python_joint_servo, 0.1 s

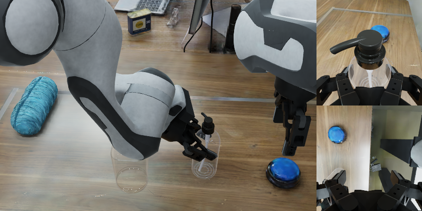R joints 0 -40 0 -155 0 112 44, 318 -250 294, -5 0 -100, -100 -2 5, 85. L joints -6 24 -27 -129 -98 152 97, 466 -128 98, 13 -76 -64, -98 -17 1, 60. Camera -222 -51 828, 75 5 -66, 7 -100 0
right.servo_j([0.002, -0.702, 0.006, -2.697, 0.001, 1.946, 0.767])
right.gripper.move(0.085)
left.servo_j([-0.104, 0.412, -0.473, -2.243, -1.711, 2.661, 1.698])
left.gripper.move(0.060)

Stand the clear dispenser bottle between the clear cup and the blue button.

left.servo_j([-0.112, 0.431, -0.473, -2.224, -1.725, 2.677, 1.715])
left.gripper.move(0.020)
